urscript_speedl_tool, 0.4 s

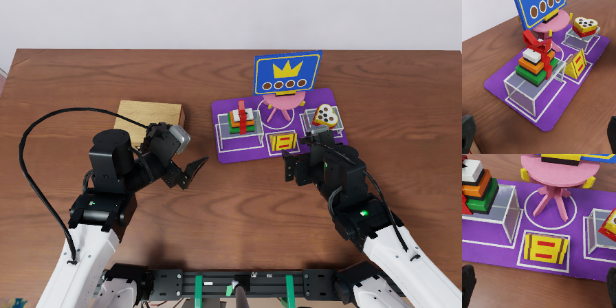R 180 621 245, -21 58 79, 97 0 26, 91. L -87 567 230, 65 45 62, 69 1 -73, 91. Camera 793, 1 94 35, 100 -1 0

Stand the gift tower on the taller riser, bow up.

speedl(in_tool([0.000, 0.000, 0.000, 0.00, 0.00, 0.00]), a=5) # right
rq_move(8) # right
speedl(in_tool([-0.001, -0.001, 0.002, 0.00, 0.01, 0.00]), a=5) # left
rq_move(7) # left
